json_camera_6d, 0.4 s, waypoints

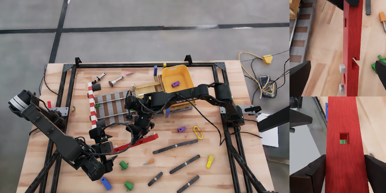R -39 205 881, -34 92 19, 41 -3 91, 44. L -144 223 862, 53 3 85, 31 93 -22, 80. Camera 1017, -1 -43 -90
{"right": {"position": [-0.039, 0.205, 0.881], "rotation": [-0.844, -0.389, 0.370, 0.413, -0.029, 0.910], "gripper": 0.044}, "left": {"position": [-0.144, 0.223, 0.862], "rotation": [0.794, -0.374, -0.480, 0.305, 0.927, -0.218], "gripper": 0.080}}

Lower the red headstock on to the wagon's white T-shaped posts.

{"right": {"position": [-0.040, 0.205, 0.881], "rotation": [-0.843, -0.390, 0.369, 0.413, -0.030, 0.910], "gripper": 0.000}, "left": {"position": [-0.091, 0.230, 0.866], "rotation": [0.745, -0.332, -0.579, 0.344, 0.934, -0.093], "gripper": 0.080}}
